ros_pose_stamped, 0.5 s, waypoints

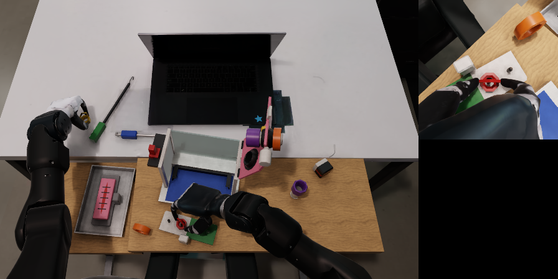R 344 68 20, -38 33 -86, 65 76 1, 30, tips 10 92 162, 11 144 178, -5 101 117, -19 108 113, -38 117 110. L 612 375 30, 5 -26 -96, 97 24 -2, 24, tips 11 104 158, 11 154 161, 26 112 111, 34 109 111, 57 108 108. Camera 133 -19 880, 47 4 -88, 9 -100 0
right_pose: {position: {x: 0.3444, y: 0.0680, z: 0.0196}, orientation: {x: -0.334, y: -0.906, z: -0.093, w: 0.244}}
right_gripper: {position: 0.0297}
right_thumb: {thumb_x: 0.0104, thumb_y: 0.0918, thumb_z: 0.1624}
right_index: {index_x: 0.0106, index_y: 0.1438, index_z: 0.1776}
right_middle: {middle_x: -0.0049, middle_y: 0.1006, middle_z: 0.1174}
right_ring: {ring_x: -0.0194, ring_y: 0.1085, ring_z: 0.1132}
right_little: {little_x: -0.0383, little_y: 0.1172, little_z: 0.1104}
left_pose: {position: {x: 0.6118, y: 0.3749, z: 0.0303}, orientation: {x: 0.608, y: 0.783, z: -0.090, w: 0.099}}
left_gripper: {position: 0.0240}
left_thumb: {thumb_x: 0.0106, thumb_y: 0.1040, thumb_z: 0.1578}
left_index: {index_x: 0.0114, index_y: 0.1537, index_z: 0.1613}
left_middle: {middle_x: 0.0258, middle_y: 0.1121, middle_z: 0.1109}
left_ring: {ring_x: 0.0342, ring_y: 0.1090, ring_z: 0.1109}
left_little: {little_x: 0.0574, little_y: 0.1079, little_z: 0.1076}

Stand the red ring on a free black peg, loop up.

right_pose: {position: {x: 0.3455, y: 0.0651, z: 0.0561}, orientation: {x: -0.316, y: -0.905, z: -0.121, w: 0.257}}
right_gripper: {position: 0.0361}
right_index: {index_x: 0.0105, index_y: 0.1432, index_z: 0.1775}
left_pose: {position: {x: 0.5632, y: 0.3414, z: 0.0605}, orientation: {x: 0.680, y: 0.723, z: -0.086, w: 0.091}}
left_gripper: {position: 0.0000}
left_thumb: {thumb_x: 0.0105, thumb_y: 0.1035, thumb_z: 0.1579}
